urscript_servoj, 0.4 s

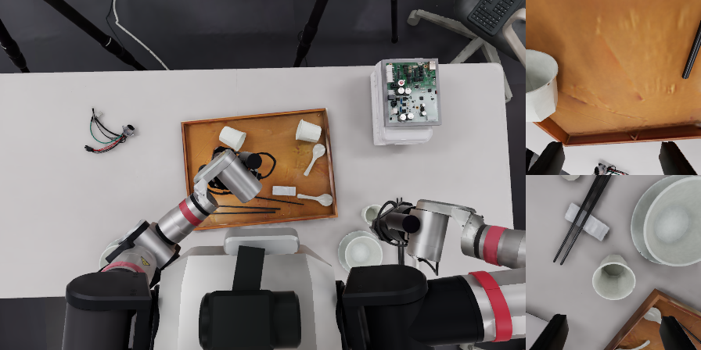R joints -31 -103 81 -134 -32 37 132, 104 -365 155, 0 0 -100, -54 84 0, 79. L joints -29 9 -41 -96 -8 101 146, 267 110 94, 17 29 -94, -96 25 -10, 79. Camera 187 -27 1106, 5 0 -100, -2 -100 0
servoj([-0.5334, -1.7897, 1.4058, -2.3361, -0.5641, 0.6500, 2.3027]) # right
rq_move(26) # right
servoj([-0.5076, 0.1645, -0.7168, -1.6833, -0.1322, 1.7672, 2.5562]) # left
rq_move(27) # left

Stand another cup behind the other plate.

rq_move(24) # right
servoj([-0.9364, 0.1279, -0.7924, -1.1743, 0.2331, 1.5705, 2.6952]) # left
